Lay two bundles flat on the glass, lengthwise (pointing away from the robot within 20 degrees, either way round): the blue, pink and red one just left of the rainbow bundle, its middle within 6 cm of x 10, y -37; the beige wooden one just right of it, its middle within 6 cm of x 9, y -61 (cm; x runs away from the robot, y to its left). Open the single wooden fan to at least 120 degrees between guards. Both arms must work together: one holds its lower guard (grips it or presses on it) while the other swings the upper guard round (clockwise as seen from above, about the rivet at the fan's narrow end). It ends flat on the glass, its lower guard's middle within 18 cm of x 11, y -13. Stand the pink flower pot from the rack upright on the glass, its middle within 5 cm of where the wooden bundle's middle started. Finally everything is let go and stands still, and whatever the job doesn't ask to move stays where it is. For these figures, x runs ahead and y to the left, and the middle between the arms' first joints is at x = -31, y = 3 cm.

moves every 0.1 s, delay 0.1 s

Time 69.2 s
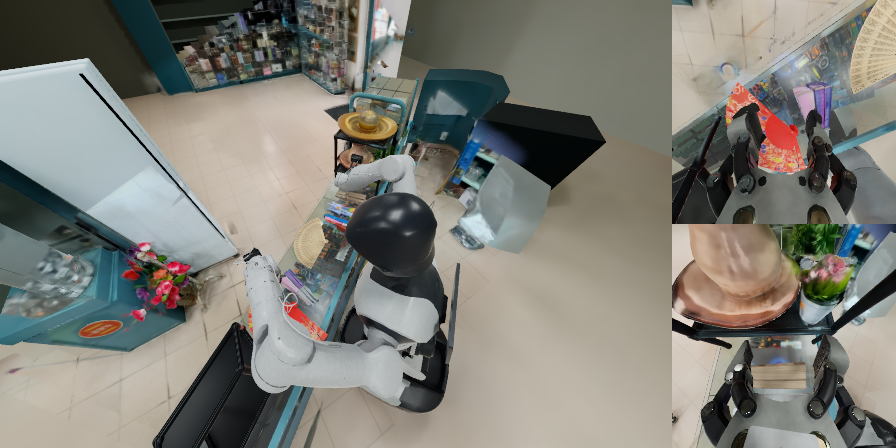C553 R534710508542542581589498455090e558633421 L422723342480594528581500559060e471631262

R514497508506515497500
R511497507505511497500
R509498506503508498500
R507499505503507498500e482509497
R507499504503507498500e482510497
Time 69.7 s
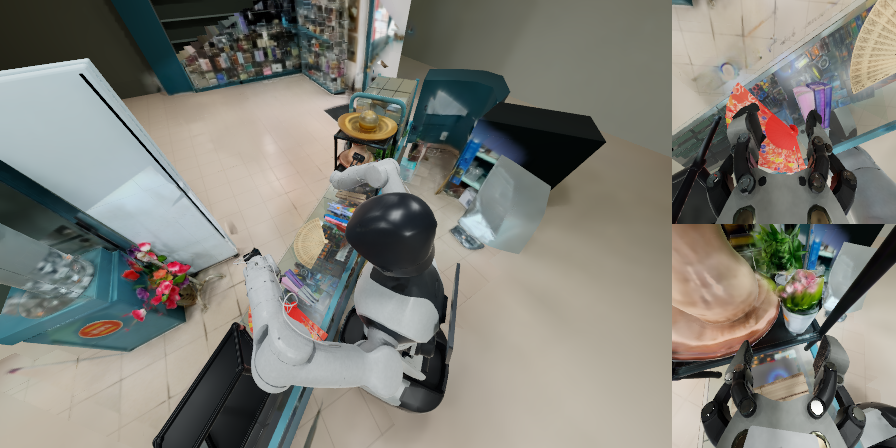C553 R541709511561533572577499436090e545638420 L422723342480594528581500559060e471631262

R506498504503507498500
R507498505502507499500
R505498504502505499500
R503499502
hold
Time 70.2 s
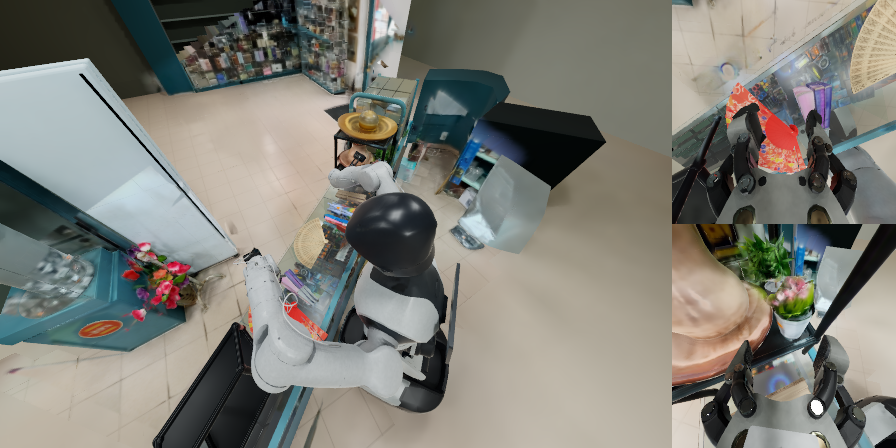C553 R544709513569530566569500428090e539643420 L422723342480594528581500559060e471631262

hold
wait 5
R512503509500503500500
R524506517500506500500
R528508518500507500500
R524505517500504500500
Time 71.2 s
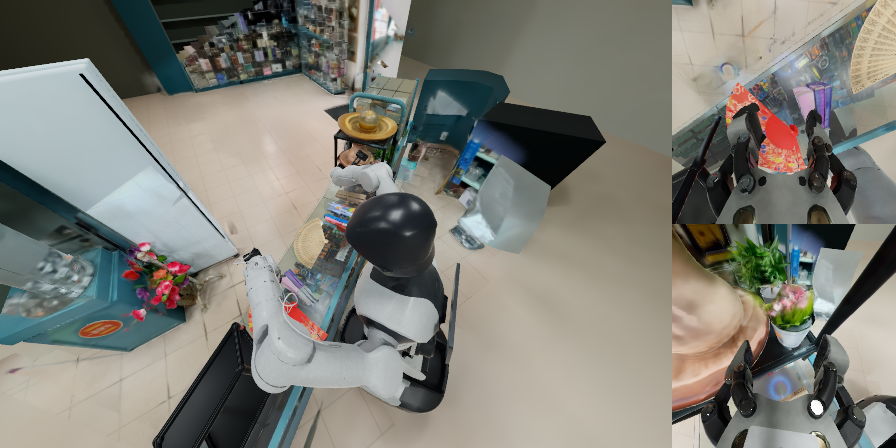C553 R549710517572529563565501424090e540646423 L422723342480594528581500559060e471631262

R521502516
R519502513
R511501507
R509501506
R509501507
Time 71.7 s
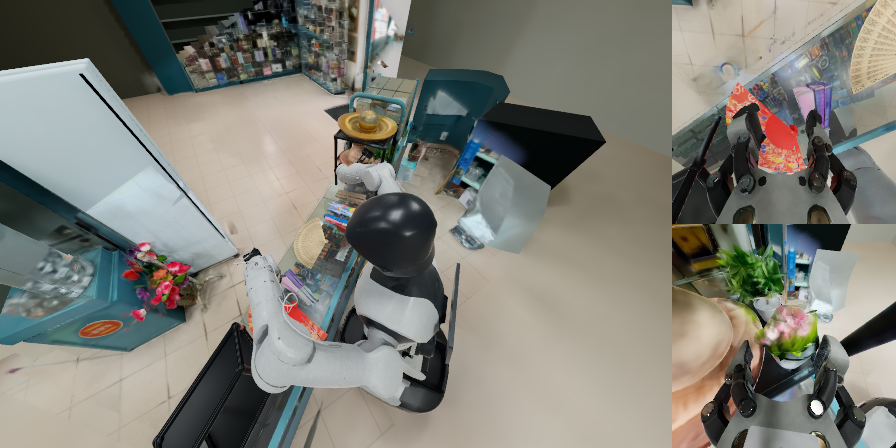C553 R557710523574529561564500423090e544649427 L422723342480594528581500559060e471631262

R510501507
R508501506
R507501505
R507501504
R507501504
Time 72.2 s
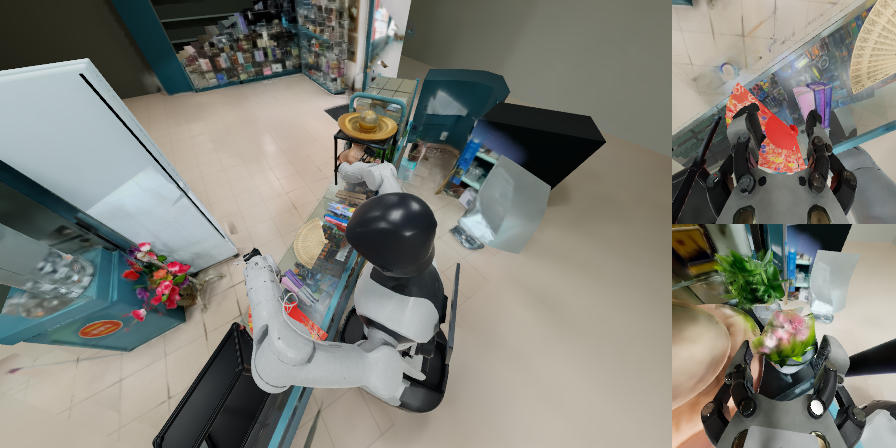C553 R561710527574529561564500423090e546650429 L422723342480594528581500559060e471631262

R507501505
R504501503
R502501501
hold
hold
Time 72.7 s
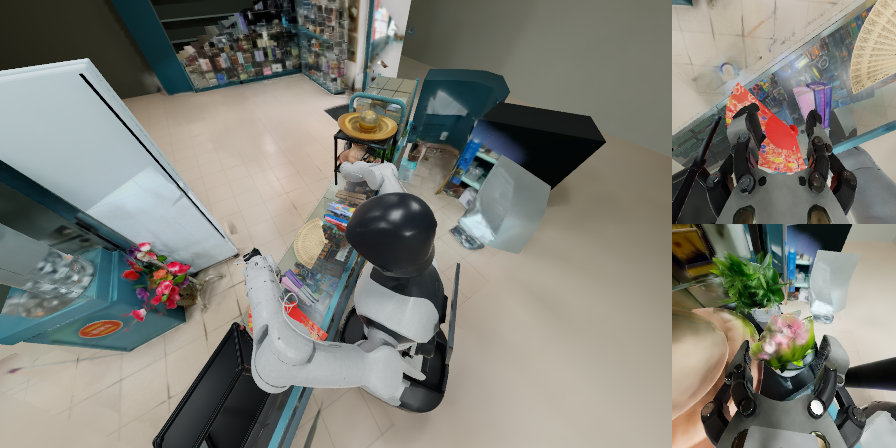C553 R563710528574529561564501423090e547650429 L422723342480594528581500559060e471631262

R503501502
R505501504
R506501505
R505501504
R503501502
Re495499498
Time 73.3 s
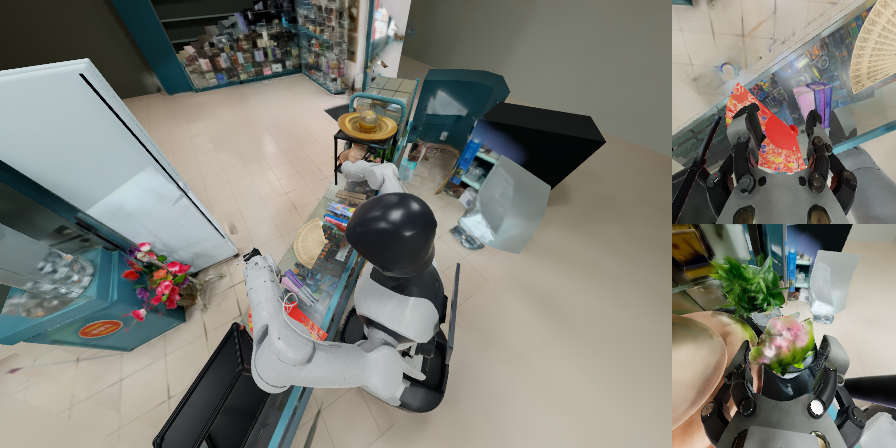C553 R564710530574529561564501423090e548651430 L422723342480594528581500559060e471631262

Re495499497
hold
hold
hold
hold
R500501500500500500460
